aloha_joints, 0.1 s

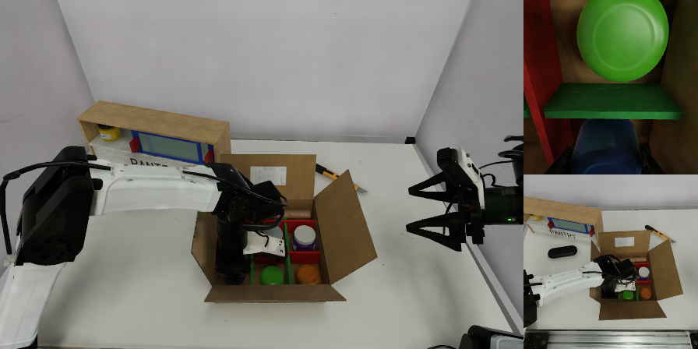R joints -11 56 58 -72 -64 -69, 190 -279 274, 30 85 -42, -94 33 0, 85. L joints -61 123 98 -65 0 27, 200 36 57, 0 -1 -100, -100 -4 0, 51. Camera -183 -18 678, 74 0 -67, 2 -100 2
[-1.067, 2.152, 1.717, -1.127, 0.008, 0.465, 0.54, -0.186, 0.977, 1.004, -1.256, -1.111, -1.200, 0.90]

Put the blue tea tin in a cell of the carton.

[-1.071, 2.172, 1.690, -1.091, 0.006, 0.463, 0.37, -0.186, 0.977, 1.004, -1.256, -1.111, -1.200, 0.91]
